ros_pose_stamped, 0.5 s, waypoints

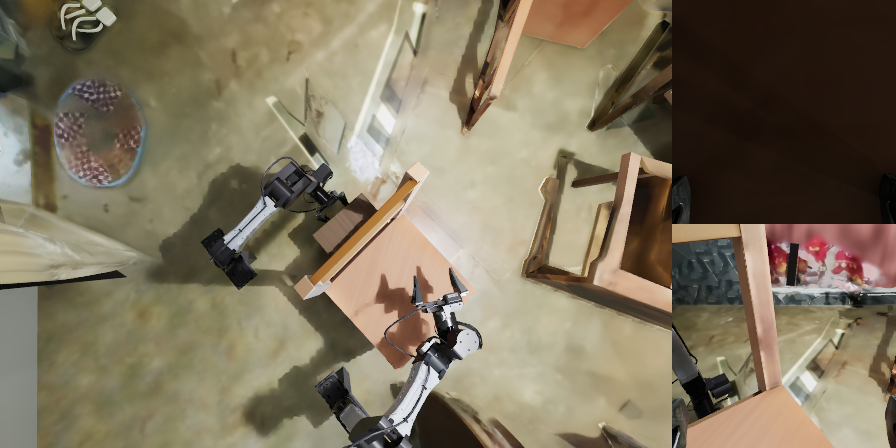R 459 -125 603, 44 89 -10, 90 -45 -2, 98. L 404 198 135, 13 -95 -29, 93 2 36, 94. Camera 289 88 1667, 5 6 -100, 77 -63 0
right_pose: {position: {x: 0.4588, y: -0.1251, z: 0.6025}, orientation: {x: -0.635, y: -0.387, z: -0.566, w: 0.357}}
right_gripper: {position: 0.0979}
left_pose: {position: {x: 0.4036, y: 0.1984, z: 0.1349}, orientation: {x: 0.634, y: 0.493, z: -0.300, w: 0.515}}
left_gripper: {position: 0.0938}

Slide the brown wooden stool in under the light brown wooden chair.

right_pose: {position: {x: 0.4588, y: -0.1250, z: 0.6026}, orientation: {x: -0.634, y: -0.387, z: -0.566, w: 0.357}}
right_gripper: {position: 0.0978}
left_pose: {position: {x: 0.3885, y: 0.1254, z: 0.1663}, orientation: {x: 0.640, y: 0.450, z: -0.344, w: 0.519}}
left_gripper: {position: 0.0935}
